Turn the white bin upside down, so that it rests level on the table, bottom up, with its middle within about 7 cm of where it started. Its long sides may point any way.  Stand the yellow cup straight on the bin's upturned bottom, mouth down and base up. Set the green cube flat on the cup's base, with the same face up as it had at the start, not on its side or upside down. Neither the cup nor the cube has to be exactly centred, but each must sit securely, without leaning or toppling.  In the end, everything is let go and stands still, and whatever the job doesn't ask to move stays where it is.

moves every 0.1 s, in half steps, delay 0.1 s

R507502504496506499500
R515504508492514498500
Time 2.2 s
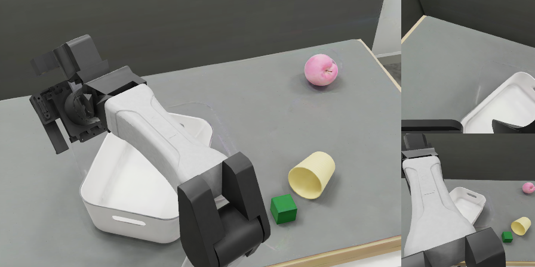C544 R447685439450567555576505564074

R540514521484526498500
R564528533477536494500
R578540541473540493494
R579544537474536496494
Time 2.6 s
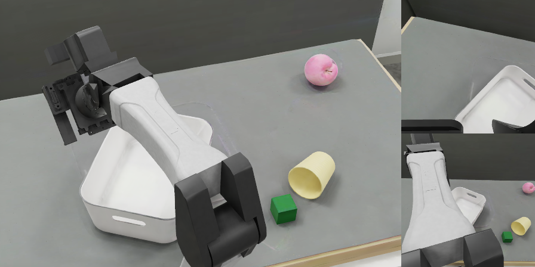C544 R453684442457570556583508555072

R569540530478530497500
R568538524478528498500
R571540520475528500500
R570540518477526502500
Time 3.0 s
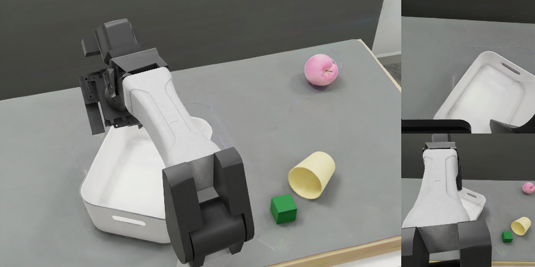C544 R466688447469576557592510537067

R570540516477526502500
R572540510476526504500
R568540507476526504500
R569542505476526506500
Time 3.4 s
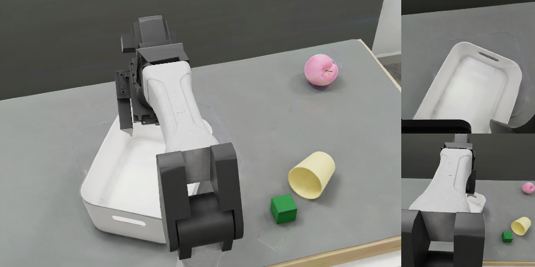C544 R479692450477581554597513521067

R572544502474528506500
R562540499476526506500
R554540497478524507495
R544536497482522508495
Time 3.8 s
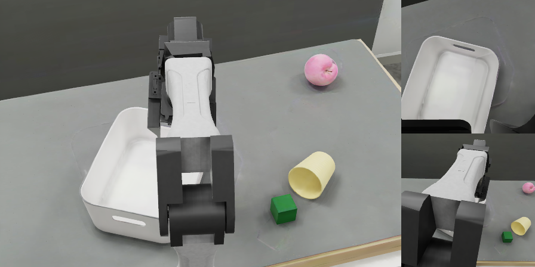C544 R491696451484586549599515505066

R540536496482522508500
R529532493483516508500
R522532493483516508500
R518532494483514508500
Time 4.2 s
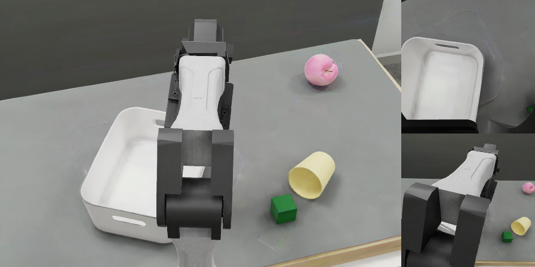C544 R497699451487588547598517494062

R516532494483514508500
R514532493484514506500
R510530494486512507500
R505534495486512507500
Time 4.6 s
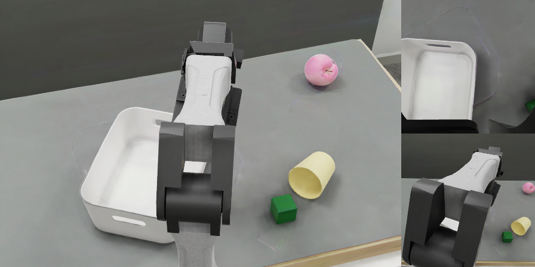C544 R500701451488589544597519487062

R505536495486512507500
R503534495486510505500
R503530495489506503500
R503528495489504503500
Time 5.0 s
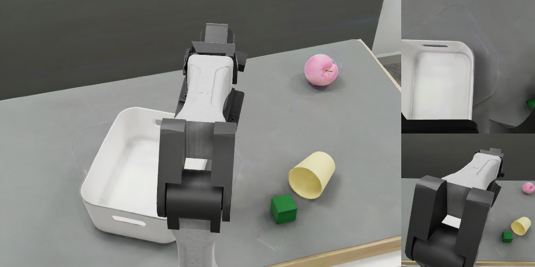C544 R500702451489590543597520484062

R504528493489504503500
R503528495489504503500
R503526495491504504500
R504526493491504504500
R504526493491504504500
R502526492491504504500
R502526492491504504500
R502526492489504503500
R502526492489504503500
R502526492491504504500
R502526492491504504500
R501544494484504504496
R499564496478504505500
R496586499472504505485
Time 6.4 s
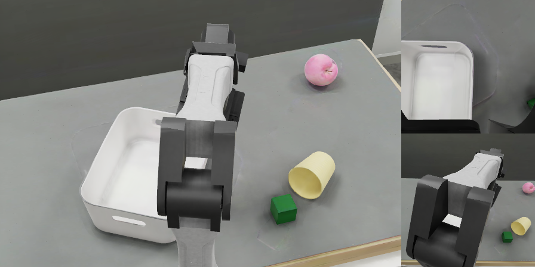C544 R500703452489590542596520483058

R497592497470504505489
R496578493474502504500
R495568488476502504496
R495564488479502503492
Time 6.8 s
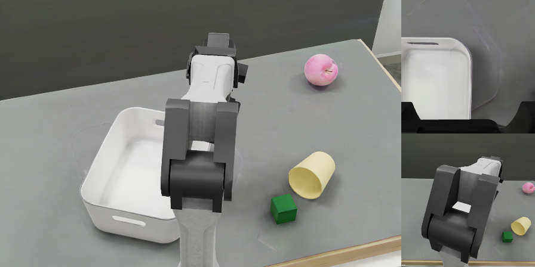C544 R500712454488593534596520480041

R495564488479502503500
R495558488481502503500
R495552486483502504500
R493548486483502502500
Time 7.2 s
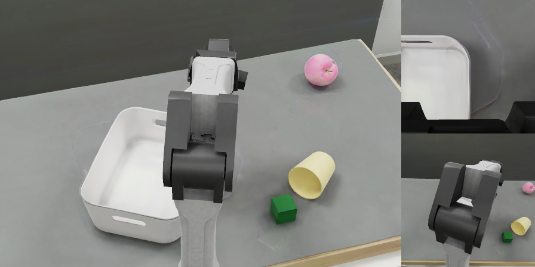C544 R500717455488595530596519479038

R493548486483502502500
R493548486483502502500
R495546486485502502495
R495544486485502502495
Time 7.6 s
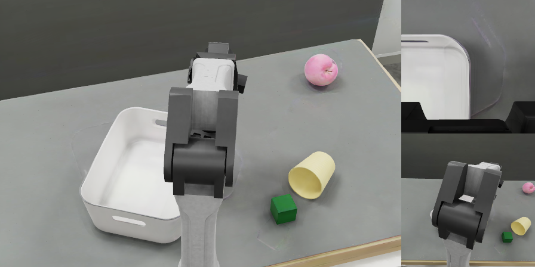C544 R500720455487595528596519478036

R494538484487502503500
R494536482487502501500
R494532482487502501500
R495532480487500501500
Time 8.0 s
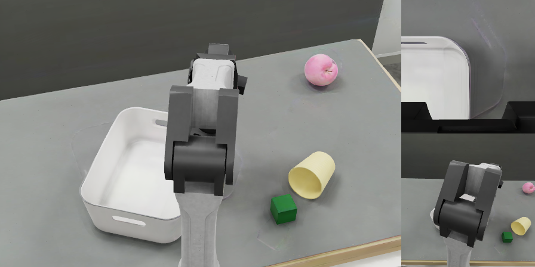C544 R500721456487595527596519478032

R495534480487500501500
R495532480487500501500
R495534478487500501500
R495534478485500500500
R495534478485500502500
R495532478485502502500
R495534478485500500500
R497532479487500501500
R497532479487502501500
R495532478485502500500
R495532478485500500500
R497534479487500501500
R496536476487502501500
R496536476485502500500
R496536474485502502500
R496536474485500502500
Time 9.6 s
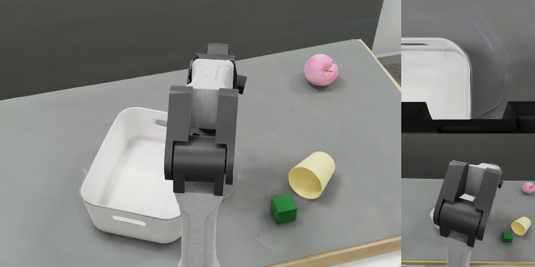C544 R500721456487595528596519478032

R496536474485500502500
R496536474485500502500
R496536474485500502500
R496536474485500502500
R496532476487500501500
R498520485492500500500
R498508493
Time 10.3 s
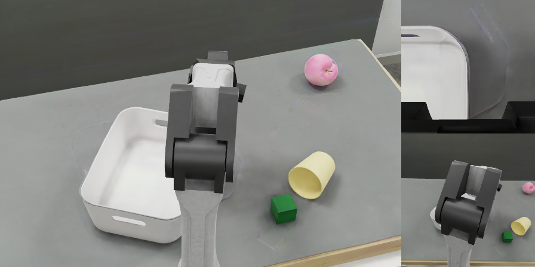C544 R500724454487596523595519477032

hold
hold
hold
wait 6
R502500500500500500468
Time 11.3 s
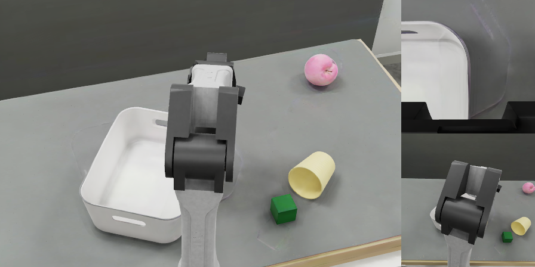C544 R499725453487597522595519477032

R502500500500500500468
R502500500500500500483
hold
hold
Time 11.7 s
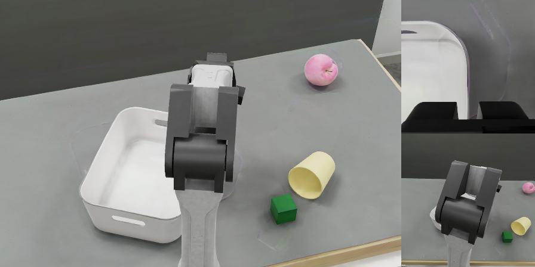C544 R499725453487597522595519477001

hold
R502478500
R501456502
R502428507501492490499
R504406516502482482499
R503406530508474475499
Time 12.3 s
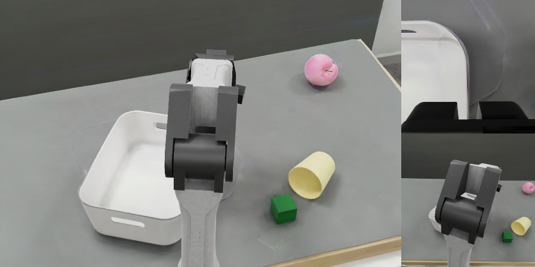C544 R500720450489598515596514476001

R501414535513468474499
R502432532510470476499
R504442526508472477499
R504456524510480486499
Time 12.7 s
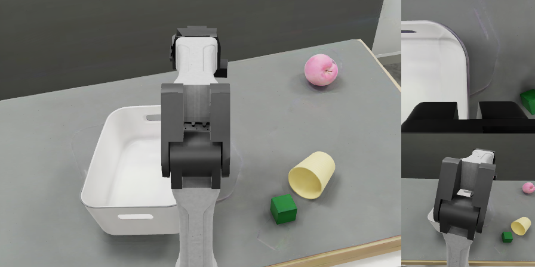C544 R499711452501599514599501490001

R503464519510488492499
R502470517509492498499
R500470516510494501499
R496470517510494502499
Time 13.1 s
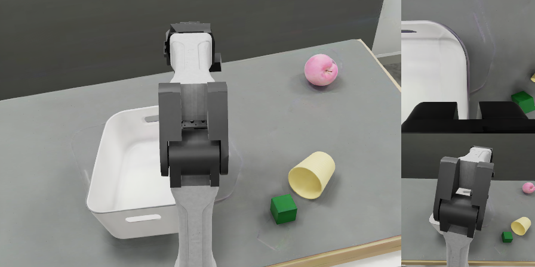C544 R500709453505599513600495495001

R496470516510496502499
R496470517510496502499
R496472516510496502499
R494472517510496502499
R494472515510496502499
R494472517510496502499
R494472517510496502499
R494472517510496502499
R493460521509488496499
R490448522509480488499
R491440529512470476499
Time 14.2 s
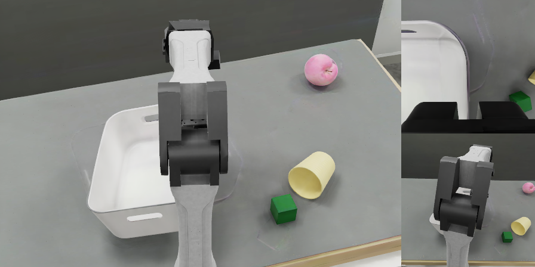C544 R500707453507599514600493497001

R493440529510466469499
R496442532509464465499
R499440535510462461499
R501440537512462460499
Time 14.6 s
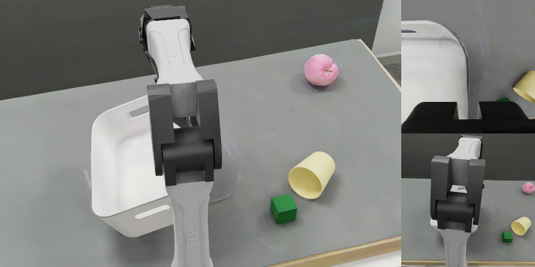C544 R497700457518597519597479514001

R498438539515462458499
R498440541517464459499
R499440545519464459499
R498442549521464460499
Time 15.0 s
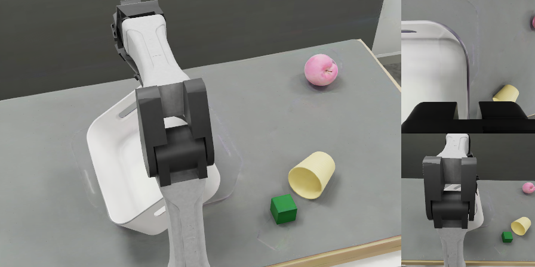C544 R494695462530591529586461532001

R496442548522464460499
R494442548523462458499
R496446540521464458499
R500452531520464455499
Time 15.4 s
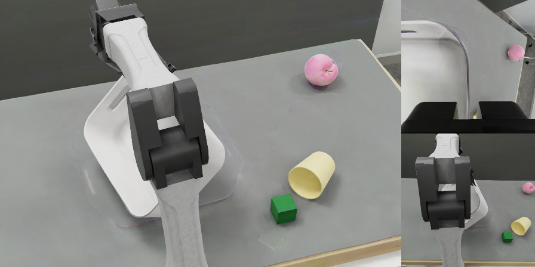C544 R490690471537581547572444541001

R501446529522464456499
R501438529525464457499
R503430528529466460499
R503430528529466460499
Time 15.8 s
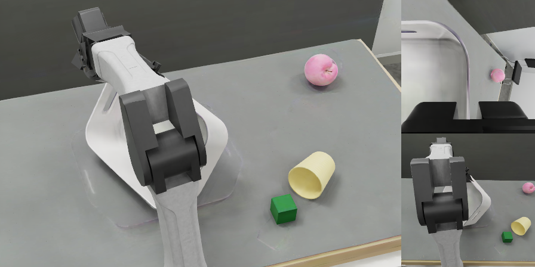C544 R485691480538568563552428546001

R503438528529468460499
R499448527527468459499
R498454524527468459499
R496462524526466461499
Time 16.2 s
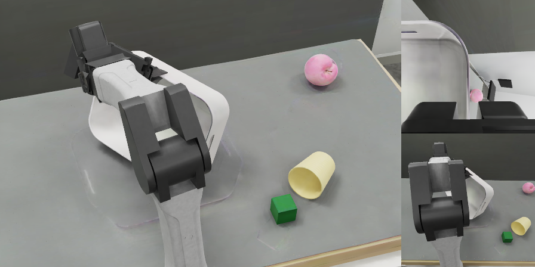C544 R482689489532549581535414538001

R494468523528466464499
R490472522527464466499
R486472521529462468499
R486478521528462470499
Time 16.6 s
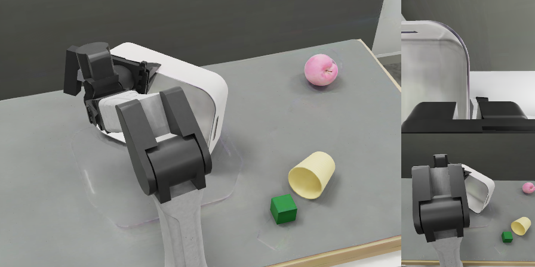C544 R479689494521528594518405525001

R490490522528464472499
R489506518528466472499
R486516513525464473499
R486514505522468477499
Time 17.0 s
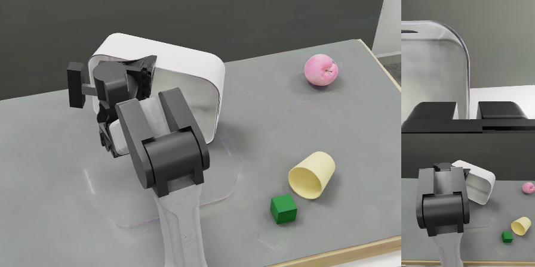C544 R477687498506507600508401506002

R487510501521470481499
R492526492511478488498
R494544484503486495498
R496552476499492498498
